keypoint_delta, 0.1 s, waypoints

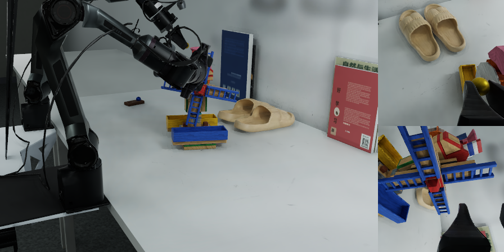R 36 203 1110, 28 15 95, 37 -93 4, 40. L -15 172 1396, 65 76 -1, 5 -5 -100, 19. Camera 451, 0 30 95, 100 -1 0

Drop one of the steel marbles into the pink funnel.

R500500500502495500499504500 L525465449517482511523478473
